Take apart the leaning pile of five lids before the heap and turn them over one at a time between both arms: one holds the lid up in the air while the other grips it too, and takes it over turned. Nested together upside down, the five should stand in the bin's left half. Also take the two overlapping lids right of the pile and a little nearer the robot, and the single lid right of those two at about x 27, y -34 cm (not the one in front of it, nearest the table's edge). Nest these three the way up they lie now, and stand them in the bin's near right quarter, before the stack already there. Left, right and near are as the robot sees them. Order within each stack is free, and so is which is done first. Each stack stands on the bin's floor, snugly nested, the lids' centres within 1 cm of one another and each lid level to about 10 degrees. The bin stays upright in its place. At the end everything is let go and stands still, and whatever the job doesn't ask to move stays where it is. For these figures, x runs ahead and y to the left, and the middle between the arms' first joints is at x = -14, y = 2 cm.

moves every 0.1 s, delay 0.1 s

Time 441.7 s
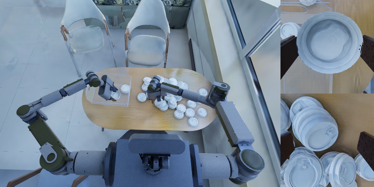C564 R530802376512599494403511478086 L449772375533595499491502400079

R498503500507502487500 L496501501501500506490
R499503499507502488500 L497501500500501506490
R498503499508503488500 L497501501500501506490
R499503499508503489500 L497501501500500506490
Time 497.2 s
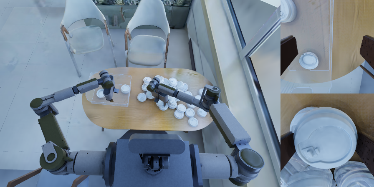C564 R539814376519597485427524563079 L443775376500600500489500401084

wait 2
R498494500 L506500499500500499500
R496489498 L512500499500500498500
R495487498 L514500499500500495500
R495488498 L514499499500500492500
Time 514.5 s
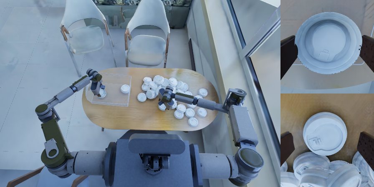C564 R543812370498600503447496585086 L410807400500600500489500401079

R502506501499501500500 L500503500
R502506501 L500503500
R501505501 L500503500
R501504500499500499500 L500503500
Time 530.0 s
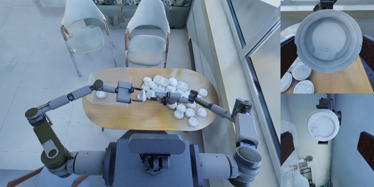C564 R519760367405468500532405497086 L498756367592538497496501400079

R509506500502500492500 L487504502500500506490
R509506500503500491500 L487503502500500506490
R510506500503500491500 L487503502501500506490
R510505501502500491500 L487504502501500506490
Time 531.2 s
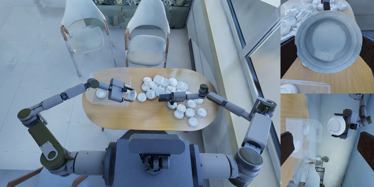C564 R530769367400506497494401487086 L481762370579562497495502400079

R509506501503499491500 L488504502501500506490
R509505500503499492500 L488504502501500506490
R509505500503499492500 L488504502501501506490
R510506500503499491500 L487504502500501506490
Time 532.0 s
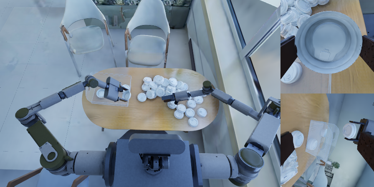C564 R539775366406534495467408479086 L469766372565576498494502400079

R509505501503499491500 L488505502500500506490
R508505501503498492500 L488505502501500505490
R507504500503498492500 L488504502501501505490
R506504500502498492500 L487504502500501506490
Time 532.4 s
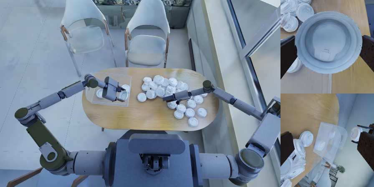C564 R542777366411545494457413475086 L464768372559581498493502400079

R506504501502498492500 L488504502500500506490
R506504501503498491500 L488504502500500506490
R506503500503498491500 L488504502500501506490
R505502500503498492500 L489504502501500506490
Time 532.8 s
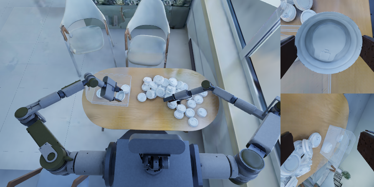C564 R545780366419558493446421471086 L458770373550587498492502400079

R504502500503498492500 L490503501501500506490
R504503500502498491500 L490503501500501506490
R504503501502497491500 L491503502500500506490
R503502501503497492500 L493503502501500506490
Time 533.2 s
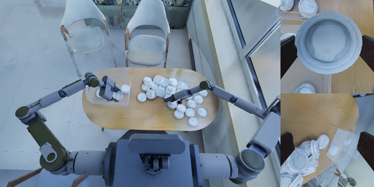C564 R547781366427568493437429467086 L454772374542591498492502400079

R503501500503498492500 L493502501500501506490
R503502500502497492500 L494502501500501506490
R502502501502497492500 L495502501501500505490
R502501501502498492500 L495502500500500506490
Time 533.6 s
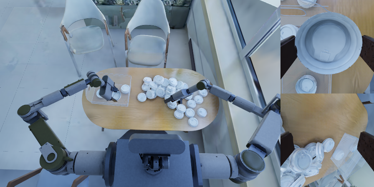C564 R549782366436577492430439463086 L450773374534594499492502400079

R502501500502497492500 L495501501500501506490
R502501500502497491500 L497501501500501505490
R501501500502498491500 L496501501500500506490
R501501501502497492500 L497501501501501506490
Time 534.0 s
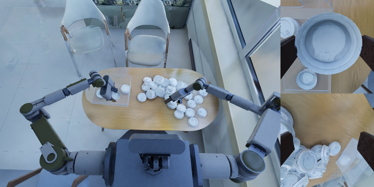C564 R550783366448585492424449459086 L448774375525597499491501400079

R502501501502497492500 L498501500501501506490
R501501501502497492500 L497501500500500506490
R501501501502497492500 L498501501500501506490
R501500500502497492500 L498501501500501506490
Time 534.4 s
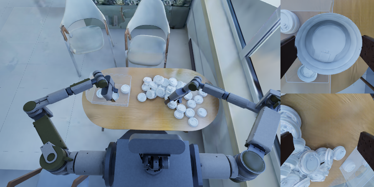C564 R551784366459591492420460454086 L446774375515599499490501400079

R501500500501497492500 L498501500500500506490
R500500500501498495500 L500500500500500503490
R499500500501498495500 L500500500500501503490
R501501501501498492500 L497501500500501505490
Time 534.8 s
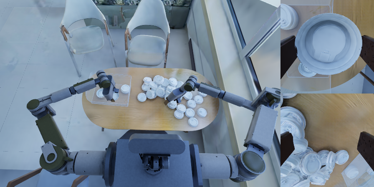C564 R551784366469595492419469451086 L446774375508600499490500401079

R501501500501497492500 L498501500500500505490
R501501500501497492500 L499500501500500504490
R501501501501498493500 L499500500500500503490
R500500501501498495500 L498501500500500502490
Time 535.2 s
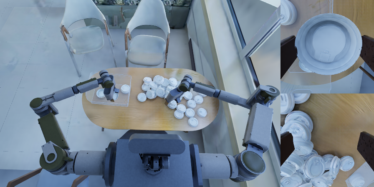C564 R553784366482598491417480447086 L445774375501600500489500401079

R501500500501498496500
R501501500500499497500 L498500501
R501501501 L498500501
R501501501 L498501500
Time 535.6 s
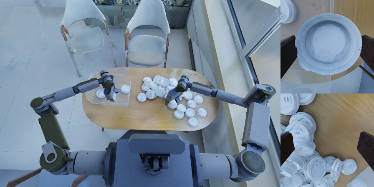C564 R553784366487599492418485446086 L444774375500600500490500401079

hold
hold
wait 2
L495506507
L482522524500500499490
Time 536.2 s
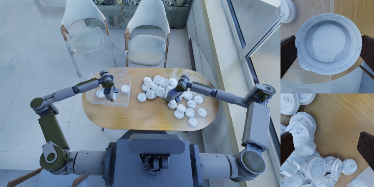C564 R553784366487599492418485446086 L443775376500600500489500401079

L464541540
L445554546
L434558540
L435551529
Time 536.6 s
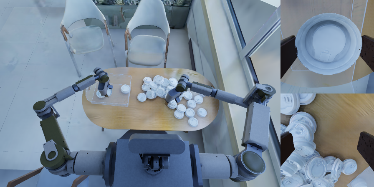C564 R553784366487599492417485446086 L426793394501600500488500401079

L455533515500499502490
L482513504
L497503500
hold
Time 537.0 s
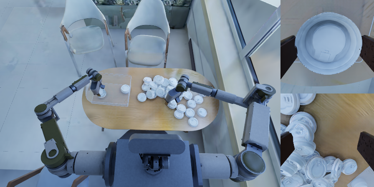C564 R553784366487599492417485446086 L410805400499600500489500401079

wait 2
R515515502
R551550505
R582574500
R574562492499501499500
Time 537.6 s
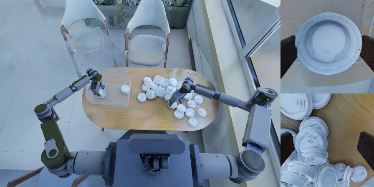C564 R567798368487599493418485444086 L410805400499600500489500401079

R534528493
R506506497
hold
hold
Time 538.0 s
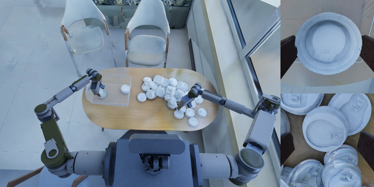C564 R581810366488599492417485446086 L410805400499600500489500401079

hold
R500502500 L500501500
R501505500 L500503500
R501506499499500502500 L500504500
R501506499 L501504500
R501506499499500501500 L501503500
R500505499498500502500 L500503500
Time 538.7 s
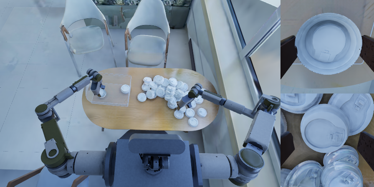C564 R581812366486599492418483445086 L410807400499600500489500401079

R500504499 L500503500
R500504500499500502500 L500502500
R500503499 L500502500
R500503499499500502500 L500503500
